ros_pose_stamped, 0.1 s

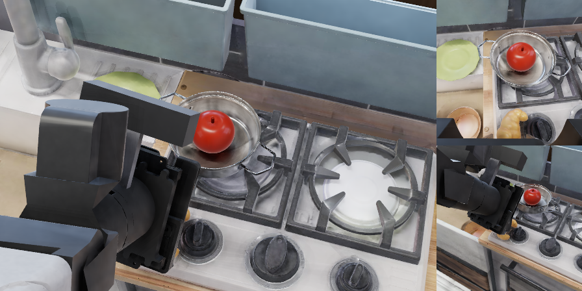R 262 11 26, 70 -8 -71, -10 -99 1, 45. Camera 5 -132 595, 54 15 -83, 28 -96 0
pose: {position: {x: 0.2624, y: 0.0111, z: 0.0257}, orientation: {x: 0.925, y: -0.047, z: 0.377, w: 0.023}}
gripper: {position: 0.0446}

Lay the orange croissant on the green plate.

pose: {position: {x: 0.2704, y: 0.0113, z: 0.0209}, orientation: {x: 0.921, y: -0.043, z: 0.387, w: 0.024}}
gripper: {position: 0.0440}
